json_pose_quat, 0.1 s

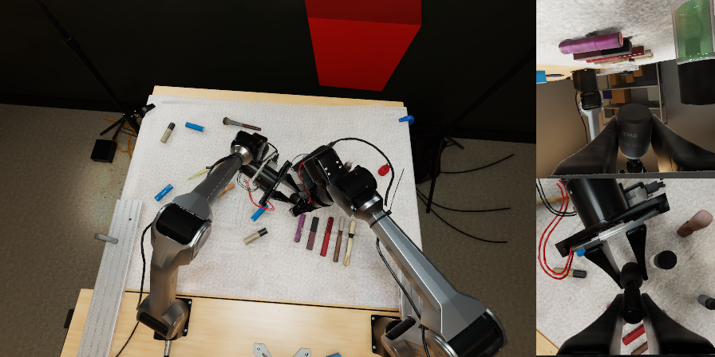R 309 -38 175, 21 23 -95, 67 -74 -3, 16. L 325 -20 107, -43 -85 -29, 88 -47 7, 28. Camera 80 47 904, 35 2 -94, 8 -100 1
{"right": {"position": [0.309, -0.038, 0.175], "rotation": [0.070, -0.922, -0.355, -0.141], "gripper": 0.016}, "left": {"position": [0.325, -0.020, 0.107], "rotation": [0.329, 0.698, 0.396, -0.498], "gripper": 0.028}}

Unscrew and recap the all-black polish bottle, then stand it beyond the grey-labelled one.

{"right": {"position": [0.311, -0.034, 0.158], "rotation": [0.064, -0.923, -0.355, -0.135], "gripper": 0.000}, "left": {"gripper": 0.000}}
